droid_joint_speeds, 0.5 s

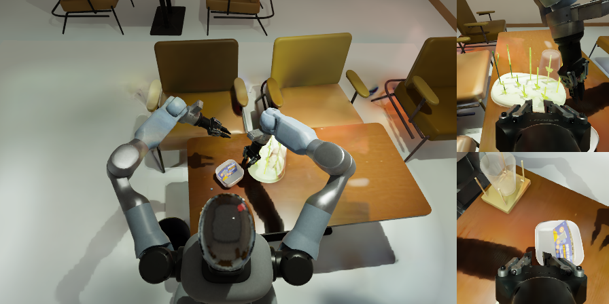R joints -119 -64 75 74 59 14 -74, 486 -87 124, -27 34 -90, 80 60 -1, 21. L joints 132 63 -93 -56 -79 6 68, 616 -14 220, -4 -80 -60, -100 5 0, 22. Camera -174 7 1234, 56 -1 -83, 0 -100 1

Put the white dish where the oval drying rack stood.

[-0.01, -0.03, -0.01, 0.02, -0.04, 0.04, 0.04, 0.78, 0.03, 0.08, 0.00, 0.16, 0.02, -0.07, 0.16, 0.79]
